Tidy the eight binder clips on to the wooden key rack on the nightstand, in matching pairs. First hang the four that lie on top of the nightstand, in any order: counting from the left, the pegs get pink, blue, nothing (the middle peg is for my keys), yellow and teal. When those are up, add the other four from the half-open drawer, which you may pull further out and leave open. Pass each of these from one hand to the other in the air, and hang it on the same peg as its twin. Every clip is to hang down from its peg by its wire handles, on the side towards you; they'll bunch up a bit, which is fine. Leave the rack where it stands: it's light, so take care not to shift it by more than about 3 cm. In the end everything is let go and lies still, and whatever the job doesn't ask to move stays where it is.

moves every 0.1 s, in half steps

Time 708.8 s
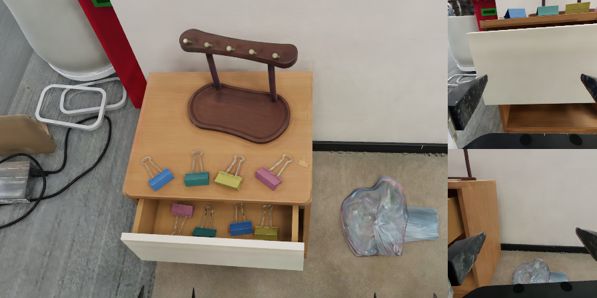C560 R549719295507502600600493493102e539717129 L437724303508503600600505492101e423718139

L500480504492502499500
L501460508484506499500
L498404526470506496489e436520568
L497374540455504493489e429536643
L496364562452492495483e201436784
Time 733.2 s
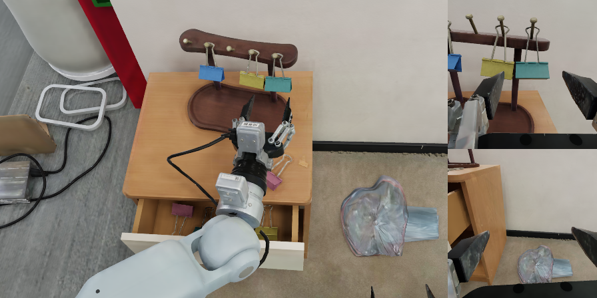C560 R547717297503518598600494498095e550719134 L496671374528502596596490472067e400646256

R483462515484494501492e555508549 L481534417471520520500
R489464515486494501495e563506552 L491552424458530529500e423464461
R487472513490494499495 L484546439456532533500e438460464
R491474511492496501500 L485548447454532531500
R491482509492496501500e538500536 L485546451456532531500
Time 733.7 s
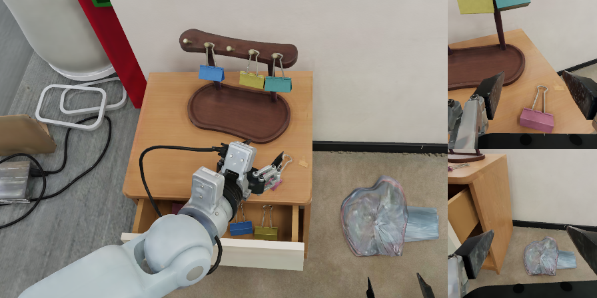C560 R544712300498531595600495504086e558721145 L492686356544544578587499451067e384637248

R495480508494498500500e603474540 L475546457456532533500
R495484508494498498500 L474546464460526531500
R490486507494494496500 L476536473466522526500
R488484507492494499494e608446555 L485528481475516520500e537444512
R493484508490496499494e602442562 L486516495487508513500e532444506
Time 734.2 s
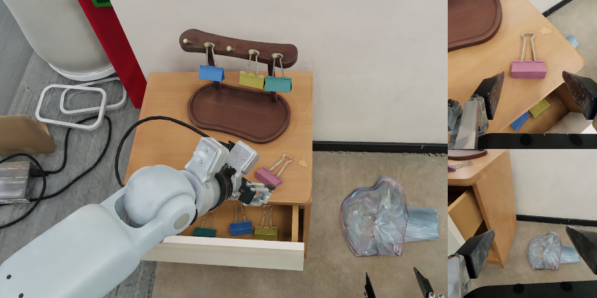C560 R542710301495539592600498506084e584712156 L488697345545576546573499432067e388624250

R491478511492496497493 L488506501494502506500
R489478511490494499500 L490504501
R487478511488494499491e575432571 L496502500e512468497
R493474514488496499492 Le516458497
R491476515490496499494 L494498502
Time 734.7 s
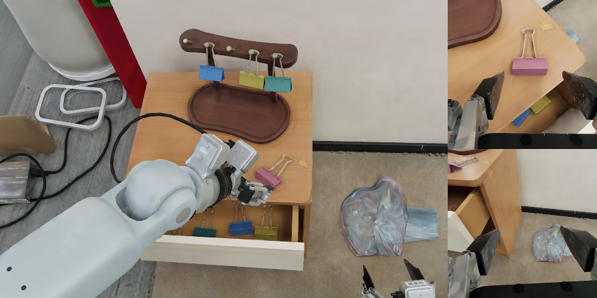C560 R539706303491549587599500511072e602697172 L487698345544579544572498431067e392616250

R495480512490496499500e542438555 L494500502
R497486508492496499500e535446542 Le516468497
R503486510 Le520460495
R500496506 L494500502
Re508488505 L494502500
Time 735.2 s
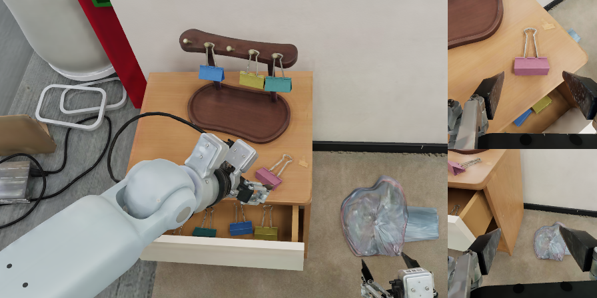C560 R538703305489554584599500513070e608688181 L487698345543579544572499431067e395610249

Re508488505
hold
hold
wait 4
R494498502496500500500 L505512508
R488496505494502498500 L511522513
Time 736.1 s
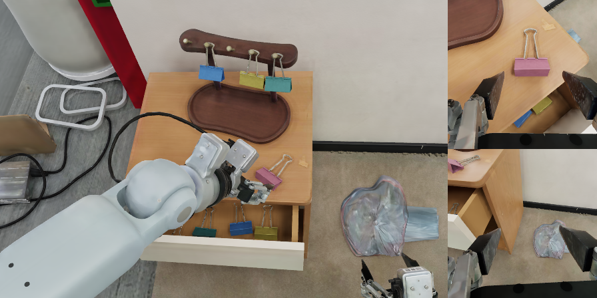C560 R538703305490555583599500512070e608686184 L487699346543579544572499431067e396611250

R473490516490502499492e496480566 L517538519e539502518
R461490521486502499492e496464590 L521544523e547502521
R454480531484502497486 L511536521500502504500
R444480534480502497490 L505524516
R438476540478504497485e450460633 L501512510502500500468
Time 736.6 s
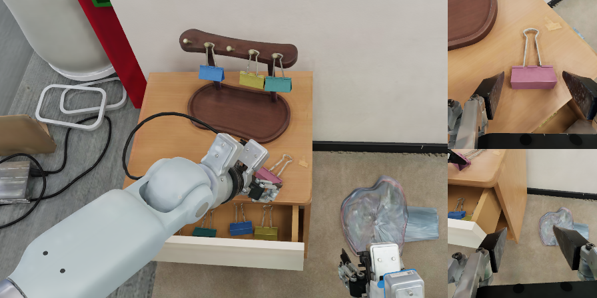C560 R527702310493569572600501509055e603680207 L491706350543579544572499430063e404612253

R437476544476506496489 L502506504500500500468e516486501
R435476544476506496484 L498502500500500500477e520478499
R435476542476504498488e451394613 L496502500500500502487
R447478541478506497482e464368594 L496484502500500502487
R457476543480506493488 L500466504500500500487
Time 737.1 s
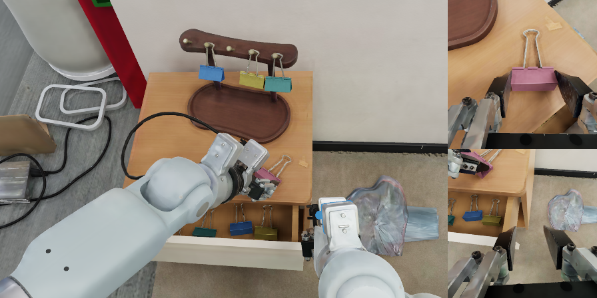C560 R511698319497584554600501504031e591661234 L491705350543579544572499430050e405609252

R466486530486504495492 L480432527512496493490
R479488521492504499500e474440532 L459410547523492486490e454474471
R493496510e495448512 L426414565539486479490e424496465
R498494506 L414430572547484477490
L404448568545484475490
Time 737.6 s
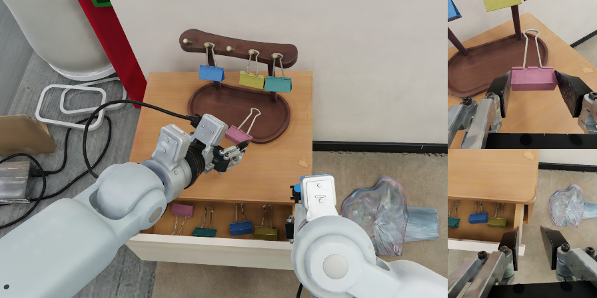C560 R508696322499587549600500502027e586648241 L476684365548554569579507439050e391609246

Re506462500 L410450568546486473490
Re506450500 L402448572546484473490e437574486
R502496502 L402452572545484475490e454582495
L417442579541484475490
Re502462500 L431440585537486478490
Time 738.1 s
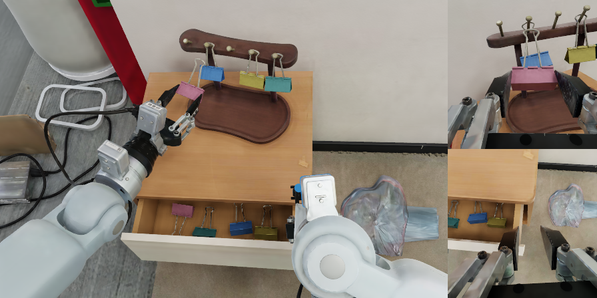C560 R508696322499587549600500502027e587642241 L457670382546514587587510452050e380623244

Re502450498 L463442581525490486490
R504498504 L484452571512494495490
L501460550506498498490
Re500464498 L500472532e517514511
Re500464498 L499494514e504514504
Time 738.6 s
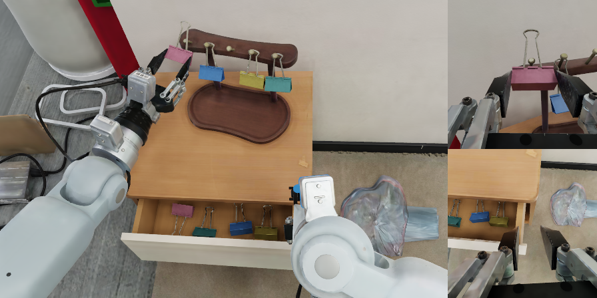C560 R507696322499587549600500502027e587634240 L453659397543501590590510457050e387628250

R504496502 L500496506
hold
hold
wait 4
R478508503496502500500 L502508504
R456516509494504500500 L503516510
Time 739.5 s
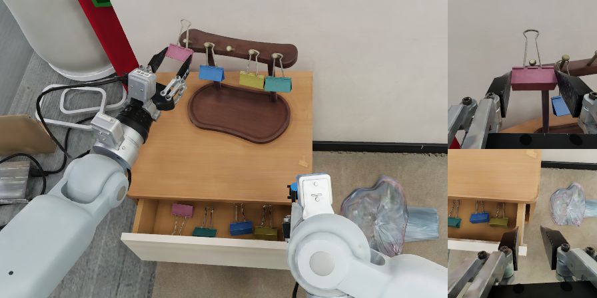C560 R505697323499588548600500501027e584632242 L453660398543501590590510457050e388630250

R423528517490506499500 L505524514
R407542522486510499500e393500555 L503526518502498500490
R419560517484510499500e401512546 L496530506
R447572513484512499500 L492536497
R480580503484512501500 L485536489
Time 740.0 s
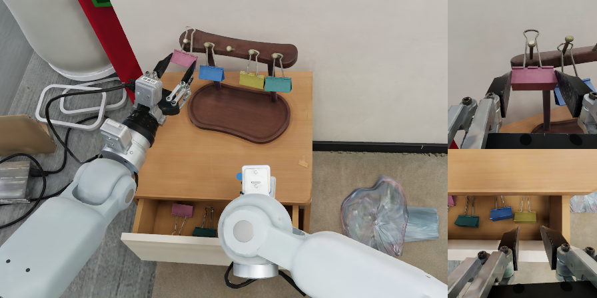C560 R487709326502593537600500494027e564634252 L453667399543500590590510458050e390634252

R494580494486510501500 L487536485
R504560496492508499500 L489528487
R498542494494504498500 L494520492
R496518498e494524502 L498508496
R498508500e498518500 L498504498
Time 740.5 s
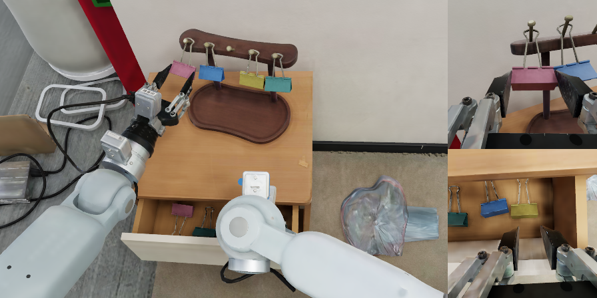C560 R487720325504595531599499489027e560641253 L452671397543500590590510458050e389635251

R496502498
R496502498
R498502498
R498502498
R498502498
R498502498
R498502498
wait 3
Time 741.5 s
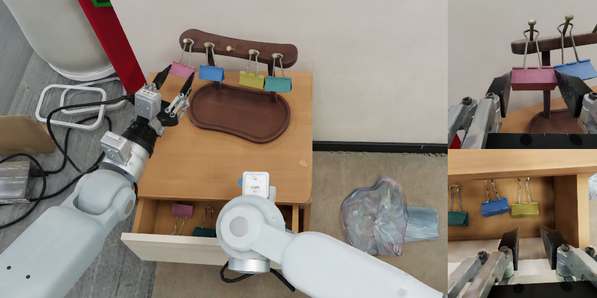C560 R487720325504595531599499489027e560641253 L452672397542500591590510458050e389635251

L500500500500500500519
L500500500500500500519
L493500488500500500516
L488500477500500500505
R497500492 L478500445
